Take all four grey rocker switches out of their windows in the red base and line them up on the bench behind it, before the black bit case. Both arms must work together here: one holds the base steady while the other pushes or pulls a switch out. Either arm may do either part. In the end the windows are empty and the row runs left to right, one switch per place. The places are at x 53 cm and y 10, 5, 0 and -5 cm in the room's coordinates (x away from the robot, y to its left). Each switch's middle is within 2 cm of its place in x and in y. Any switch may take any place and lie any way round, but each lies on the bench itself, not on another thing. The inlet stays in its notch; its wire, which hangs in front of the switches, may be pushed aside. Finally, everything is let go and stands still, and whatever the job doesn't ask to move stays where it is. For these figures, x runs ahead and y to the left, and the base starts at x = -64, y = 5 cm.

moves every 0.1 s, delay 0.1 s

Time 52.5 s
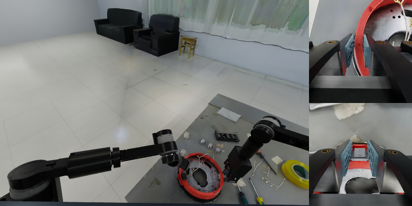C540 R594684320499600500481500402024 L543681341532585541583496444015 E500539

R528501514500493500500
R525501532500486499500
R521501545500482499500
R518501552500479499500
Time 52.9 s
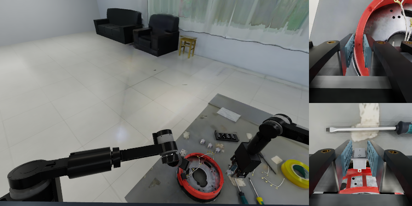C540 R607685328501600500496500400024 L543681341532585541583496444015 E500539

R517501554500478499500
R516501554500478498500
R514506548500481498507
R511510541500482499507
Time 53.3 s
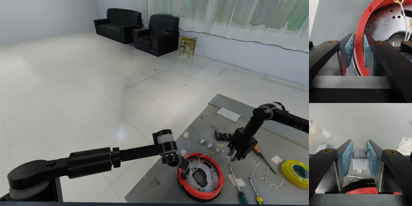C540 R616686353504600500532499405021 L543681341532585541583496444015 E500539

R506517524500490500500
R501522510
R499517502500500500507
R499509500500500500507
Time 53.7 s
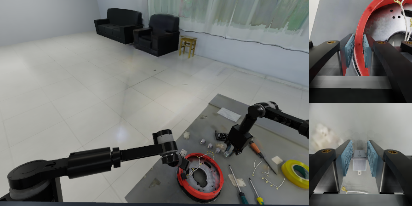C540 R617693359503600500540499408024 L543681341532585541583496444015 E500539

R499504500
R500501500
hold
hold
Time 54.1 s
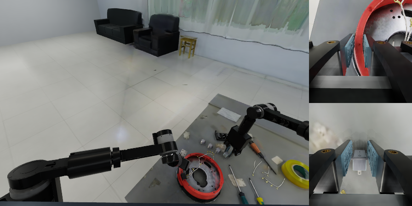C540 R617694359503600501540499408024 L543681341532585541583496444015 E500539

R500500500500500500514 L500500500500500500526
R500500500500500500510 L500500500500500500526
R500500500500500500508 L500500500500500500522
L500500500500500500505
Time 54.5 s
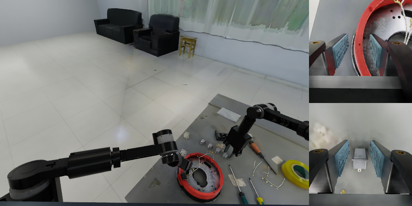C540 R617694359503600501540499408033 L543681341532585541583496444039 E500539

hold
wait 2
R502491501 L498491497
R503482502 L496482494
R499471501501498499536 L494476494500500500531
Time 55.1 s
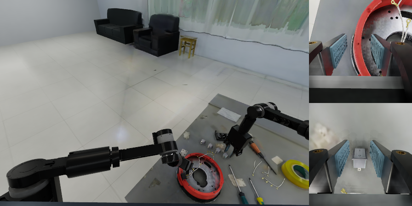C540 R618692359504600500540499408033 L542679340532585541583496444039 E500539

R495464499501497499536 L493473493500500500531
R485459497502494498527 L492465491500500500524
R476457495503491497508 L491458490500500500506
R472456494503490496500 L490455490
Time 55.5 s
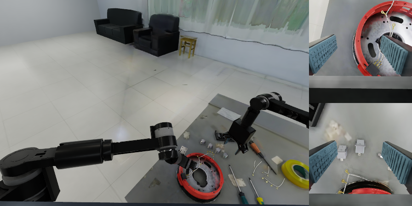C540 R611674358506600503548500412068 L539663335532585541583495444069 E500539

R472456494502491496500 L490454490
R473458494502491497500 L492463492
R475461495503492497500 L495473495
R482472497502494498500 L498487498
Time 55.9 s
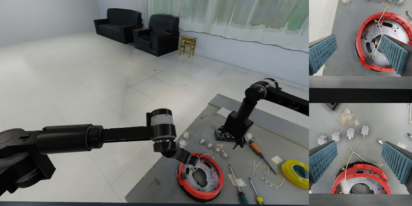C540 R600657355511599508559500419068 L536648332532585541583495444069 E500539

R489482498501496499500 L499497500
R495492499
R498497500
hold
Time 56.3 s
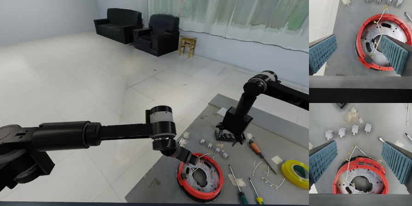C540 R598652355512599509561500421068 L536647332532585541583496444069 E500539

hold
hold
hold
hold
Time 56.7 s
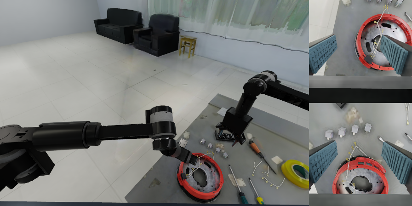C540 R598652355512599509561500421068 L536647332532585541583496444069 E500539

hold
hold
hold
hold
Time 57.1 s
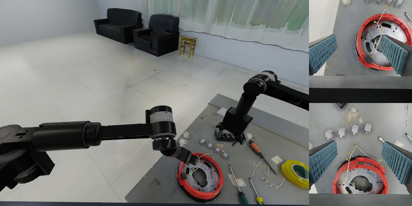C540 R598652355512599509561500421068 L536647332532585541583496444069 E500539

hold
hold
hold
hold
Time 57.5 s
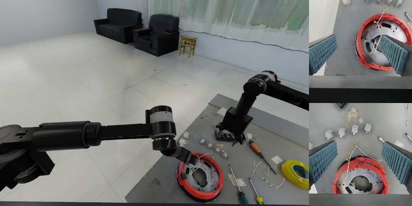C540 R598652355512599509561500421068 L536647332532585541583496444069 E500539

done
